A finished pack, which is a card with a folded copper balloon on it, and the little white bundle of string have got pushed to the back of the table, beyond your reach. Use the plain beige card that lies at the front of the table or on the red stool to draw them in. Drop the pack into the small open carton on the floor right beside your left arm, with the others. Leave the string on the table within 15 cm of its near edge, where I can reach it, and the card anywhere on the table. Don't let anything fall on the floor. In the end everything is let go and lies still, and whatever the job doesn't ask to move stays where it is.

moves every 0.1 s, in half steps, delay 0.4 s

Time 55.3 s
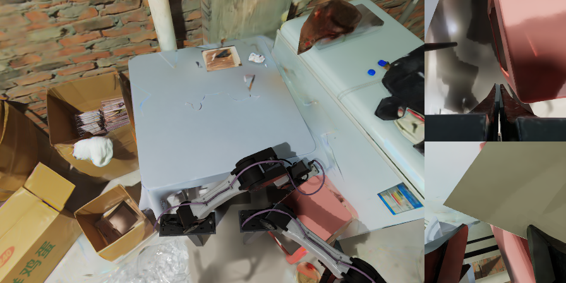C561 R631795274564527572481596480066 L589779340554580525539502408000

L500496502
L500496502
L500496502
L502496502
L502496502
L502496502
L502496502
hold
L502504502
L502512502
L502532504
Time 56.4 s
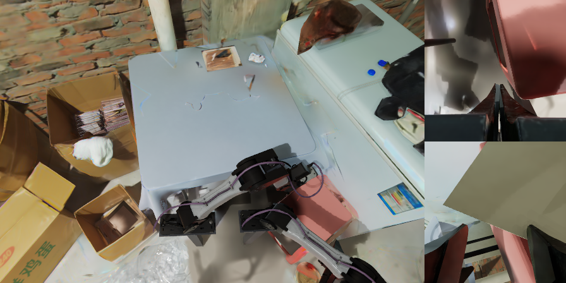C561 R631795274564527572481596480066 L588780339553581524538502408000

L502554504
L502574504
L509578505
L519568510
L525560511501498492500
L527548511501498492500
L525538508501498494500
L523524506501498494500
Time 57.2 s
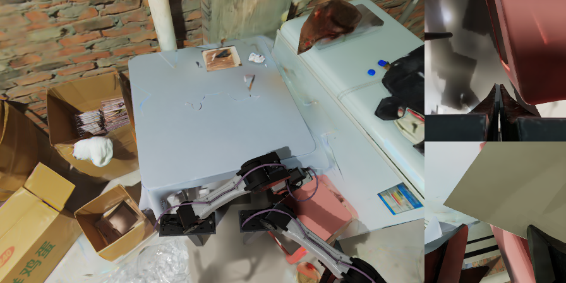C561 R631795274564527572481596480066 L586793338551583523538502407000

L522516504501498494500
L522510500
L522510496
L519508492
L519508492
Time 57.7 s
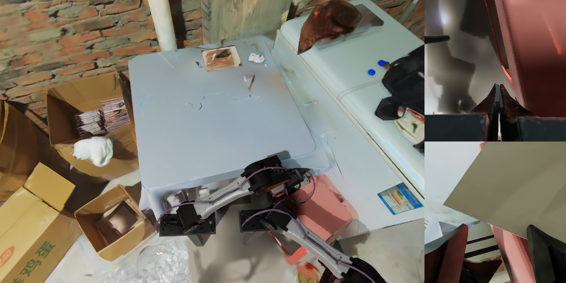C561 R631795274564527572481596480066 L587802338552582523538502407000

L517506492
L517506492
L517506492
L517506490
L515506490
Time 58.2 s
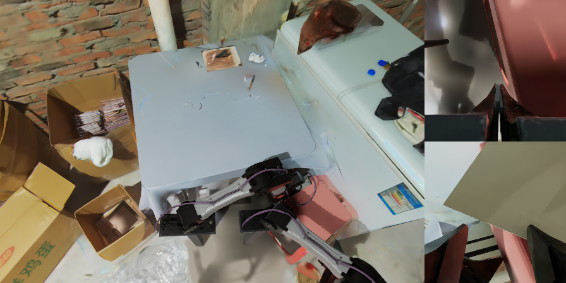C561 R631795274564527572481596480066 L589803337553581524537503407000

L511508491496496498500
L510508495496494498500
L508508497496494498500
L508508497496494498500
L508508497
